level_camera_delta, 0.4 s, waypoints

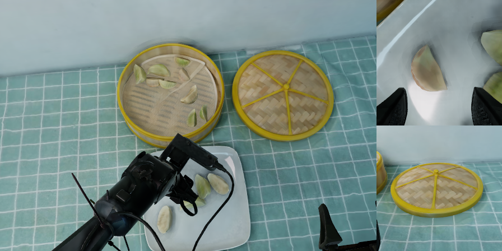R 295 604 76, -12 22 97, 99 1 12, 99. L -39 705 150, 7 98 20, 83 5 -56, 48. Camera 773, 0 93 36, 100 0 0

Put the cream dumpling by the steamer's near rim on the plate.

R500500500 L527468472491560506501
